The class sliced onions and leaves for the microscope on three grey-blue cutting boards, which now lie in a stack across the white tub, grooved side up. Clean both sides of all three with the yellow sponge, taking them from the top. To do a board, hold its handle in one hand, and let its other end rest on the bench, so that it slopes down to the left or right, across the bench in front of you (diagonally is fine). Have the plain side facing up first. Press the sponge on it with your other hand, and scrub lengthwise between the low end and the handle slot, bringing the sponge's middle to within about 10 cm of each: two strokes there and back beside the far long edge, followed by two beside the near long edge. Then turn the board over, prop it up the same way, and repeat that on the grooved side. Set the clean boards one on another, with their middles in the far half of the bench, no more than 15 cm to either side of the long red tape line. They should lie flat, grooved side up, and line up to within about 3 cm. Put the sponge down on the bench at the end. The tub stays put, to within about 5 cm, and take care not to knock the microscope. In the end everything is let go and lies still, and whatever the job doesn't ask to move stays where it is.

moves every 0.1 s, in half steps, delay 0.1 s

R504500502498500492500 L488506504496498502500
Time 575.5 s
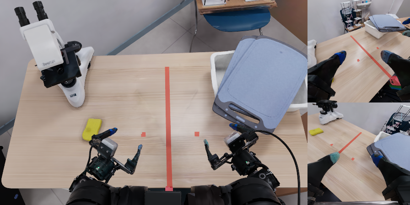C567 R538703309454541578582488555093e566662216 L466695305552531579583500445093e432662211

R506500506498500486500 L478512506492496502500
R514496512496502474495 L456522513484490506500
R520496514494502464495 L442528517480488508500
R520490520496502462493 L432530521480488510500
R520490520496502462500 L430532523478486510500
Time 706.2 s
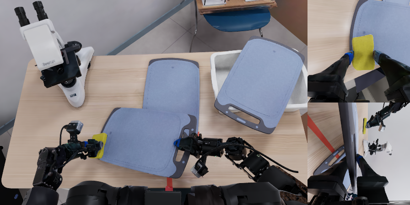C567 R502715303412543520460410515007e576668252 L430731307540583538591460490051e418664236

L486494498
L486492496
L488494498
L494498498
hold
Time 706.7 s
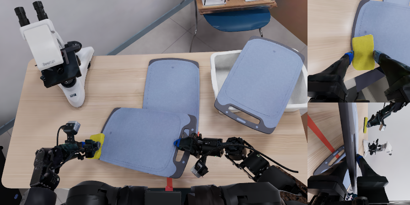C567 R502715303412543520460410515007e576667252 L428730306541583538591460491051e418663236

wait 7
R500486500502502506494 L488500498502500504490
R500472500504504512494 L474500494504500506490
R498444502510508526494 L452502487506500514490
R496418506516510538494 L434502481508500518490
R490414514516514540494 L428502479510500520490
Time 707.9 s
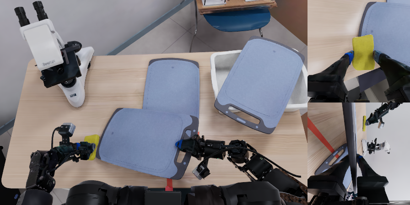C567 R503712302410537523466407515008e577666250 L421729305536584541593466489051e417661234

R490430518514516532492 L426504477510500520490
R490454528512526520491 L428504477510500520490
R488466540510534516491 L424504477510500520490
R487476546510540514491 L426504477510500520490e486476498
R485478546510542512491 L426504475510500520490e486474500
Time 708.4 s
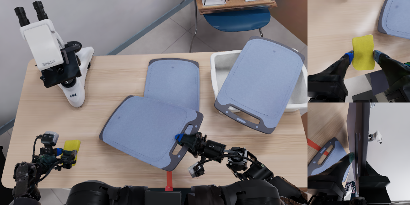C567 R503706308414525544479403514010e576667245 L403729300522584551598483486051e415658231

R485478544508542512491 L432506473506502520490
R485474546508542512491 L436508473506500518490
R485472546510542512491 L456504485506500512490
R489474548510542510491 L476504490502500506490e490486510
R491478548510542510491 L492502496e488482510
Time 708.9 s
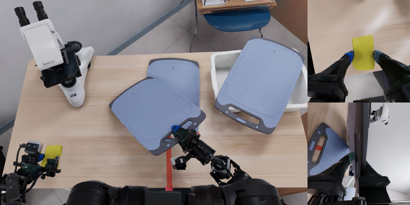C567 R502708318435524572485403519010e567674240 L388729295510582556599498485051e413654231

R491482548510542508491 L496502498
R493484546510542508491
R491484546510542508491
R491484548510542506491e446522529
R491484548510542504491e448518541 Le492486508
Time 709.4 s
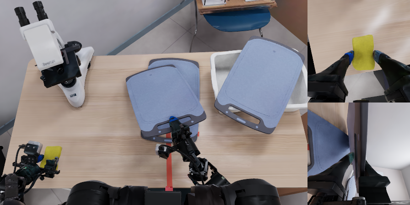C567 R502709327467523591494403522010e553680239 L388730295510582556599499484051e412652233

R489484546512538504491 Le490484510
R487486544512538504491
R486494534512528504491
R490502526510520504491e467502546
R496518514510510500491e491500544
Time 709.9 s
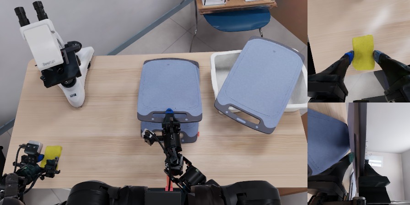C567 R501713335498521598502402521010e538683247 L388730295510582556599499484051e411650234

R496528506510502498491
R494536496506498500491 Le492484510
R492540494500498500491 Le492484510
R492540494492498500492e498498526
R492534494490496500493e506498526
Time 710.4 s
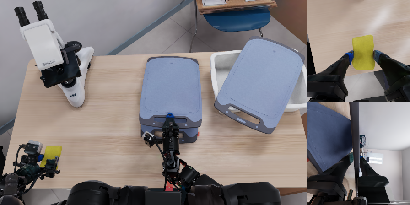C567 R502723334501523597501403523008e536683252 L388730295510582556599499484051e410649235

R490518498494494498494
R492508500496496498494
R492514496492496498494
R492520494490496500494
R494522494490498500494 Le494488508
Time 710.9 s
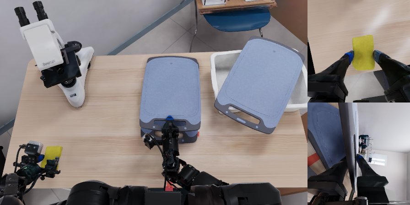C567 R501728333500528596501404528007e536683255 L388730295510582556599498484051e410649235

R494522494490498498494e502498512 Le494488510
R494522492490498498493e504498514
R496518494492496498493
R498518492492496498493
R498518492492498498493
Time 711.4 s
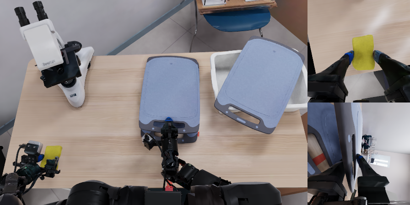C567 R501731333500534594501406534008e536683257 L388730295510582556599499484051e409648236

R498514494494498498492
R498512494
R496510496
R496508496
R496508496
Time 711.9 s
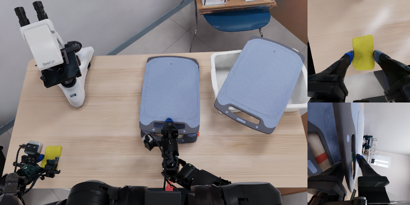C567 R501732332500535594500406535009e536683257 L388730295510582556599499484051e409648236

R496506496
R496504496
R496502498
hold
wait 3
R498502502492498500514
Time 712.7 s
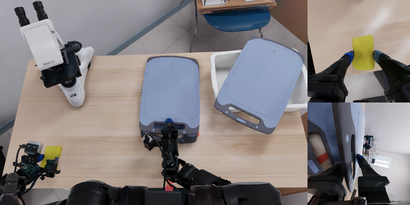C567 R501733332500536593500407536009e536683257 L388730295510582556599499484051e409648237

R498506504486498500500
R500504512478496498520
R504504520472498496511
R508498526470498496527
R510496526470498496522
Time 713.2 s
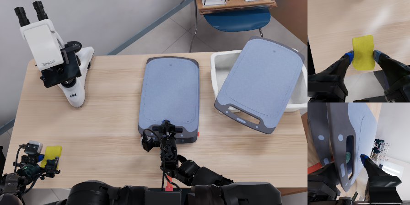C567 R498739330495559581495419559036e538683258 L388730295510582556599499484051e409648237

R514494508470500496530
R516492492468504494519e518494518
R518492486468504494523e514494520
R516492492470502492514
R514504498464502494515
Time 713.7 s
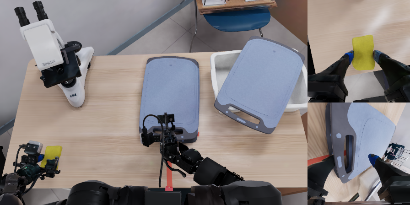C567 R498741326495582557493443582080e539681263 L388730295510582556599499484051e409648237

R516510508462504492508
R518512514464504492506
R520516514464506490500e481474560
R522514506466506490500e487472558
R524510502472502486500
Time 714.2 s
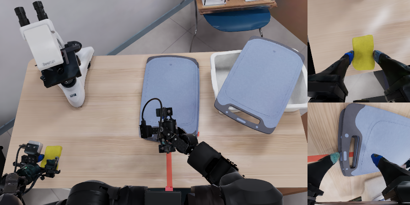C567 R496745323495597523492476597092e535678271 L388730295510582556599499484051e409648237

R522494492486502490500
R518478488500504494500
R518446490518504498500
R522424486530506498500e568514469
R536410484532510500500e578506473
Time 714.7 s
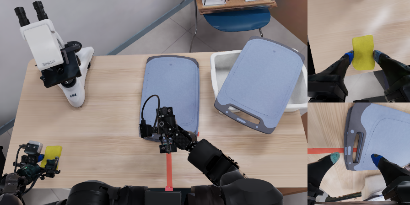C567 R498736319498598521493479597092e539678271 L388730295510582556599499484051e409648237

R550408479528510496500
R564422481522514494494
R568436487520518496494
R582454499520522496494e572480491
R586466505518520496500e576474497
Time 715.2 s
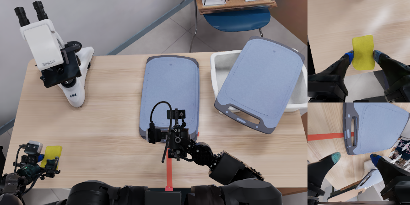C567 R510719314502592538502462592086e554678264 L388730295510582556599499484051e409648237

R590472509518518492495
R584470509520518494500
R586476507518520494494
R588480507518520494500
R590490509518520494495
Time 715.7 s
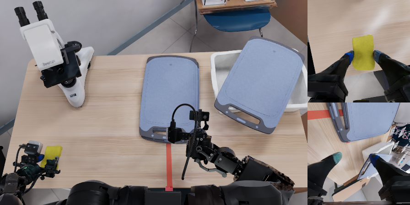C567 R527714315509587549510451586079e567673260 L388730295510582556599499484051e409648237

R590498509518520494500
R592504509518522492495
R592506509518520492500
R588506507516518492495
R582504507514518492500
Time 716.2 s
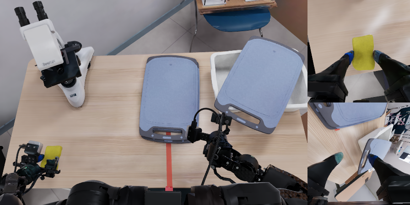C567 R546715316518579559520438576071e578665253 L388730295510582556599499484051e409648237

R566502507512516494500
R558500507510512494500
R550498507510510494500
R546496507510510492500
R540496506508510494500
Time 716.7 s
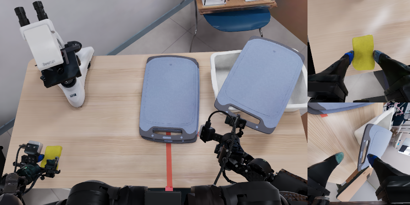C567 R555717317522575562525434571069e581661250 L388730295510582556599499484051e409648237

R536494506506508494500
R534494506506508494500
R528494506506506494500
R530494506506506494500
R532492508506508494500
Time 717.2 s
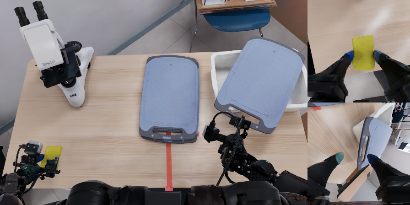C567 R558718317524574563527432569069e582660249 L388730295510582556599499484051e409648237

R530492508506508494500
R522492506506506494500
R520492504504504494500
R518492504504504496500
R518492504504504496500
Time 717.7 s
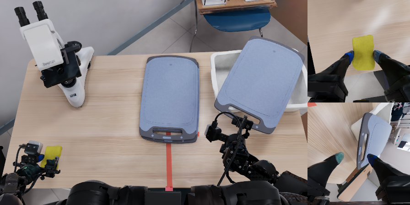C567 R560718317526572564527431567069e583660249 L388730295510582556599499484051e409648237

R518492506504504496500
R512494504
R508496502
R504498502
hold
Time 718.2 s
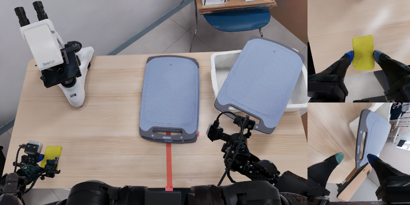C567 R562717318528571565527430566069e583659249 L388730295510582556599499484051e409648237

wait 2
R514520518
R526540534
R528546538
R522542534
R512552522
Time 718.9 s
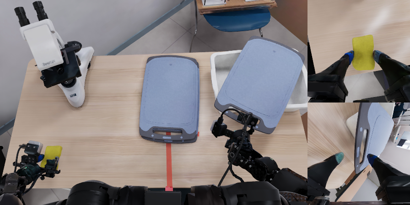C567 R568724324529570565528429565069e580662250 L388730295510582556599499484051e409648237

R504564510
R496548500
R496522500
R490504496
R484502486
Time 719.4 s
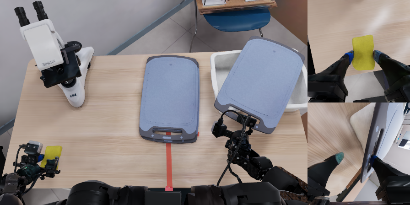C567 R569733325529570565527429565069e577666251 L388730295510582556599499484051e409648237

R476502472
R472504464
R468506460
R468508460
R468510460
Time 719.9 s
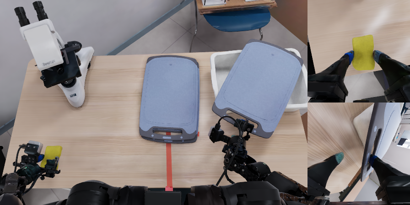C567 R566732320530569566527428563069e577666249 L388730295510582556599499484051e409648237

R469510456494496502500
R474490464494496502500
R478470472494496502500
R486452488496496502500
R492442500
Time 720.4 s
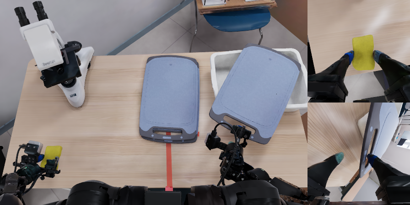C567 R562727313530571564527429566069e579664246 L388730295510582556599499484051e409648237

R496460506e510488494
R494484504e500500492
R494500496
R492502498
R492502500
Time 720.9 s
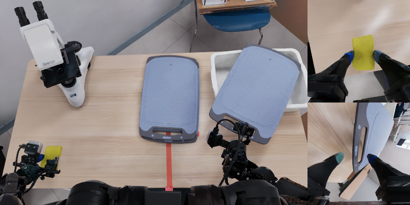C567 R563722313530570564526429565069e581661246 L388730295510582556599499484051e409648237

R492500500
R494500500
hold
hold
hold
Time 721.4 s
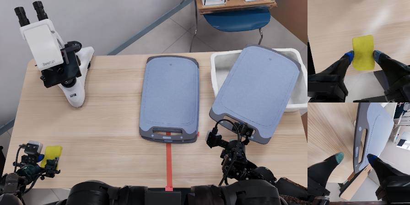C567 R562722313529571564526429566069e581662246 L388730295510582556599499484051e409648237

hold
R502500506506500498493
R504500512512500496493
R510504518520502492490
R516508522526502490493
R516512526528502488490
R518510526528502486493
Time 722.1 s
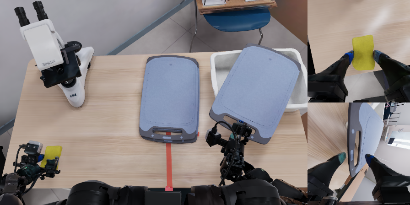C567 R563721319533557575522418553055e578665245 L388730295510582556599499484051e409648237

R516510528530502486489
R518508530530502486492
R518508528530502488489
R518506530530500486493
R518508526526500488476
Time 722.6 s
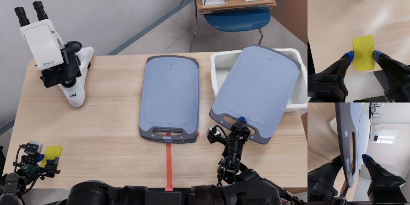C567 R567722326538530587512405528039e571672247 L388730295510582556599499484051e409648237

R516506522522502490479e456530505
R510504512512502492472e466522494
R512504502504504498482
R510502498502502498492
R508500498500504500492
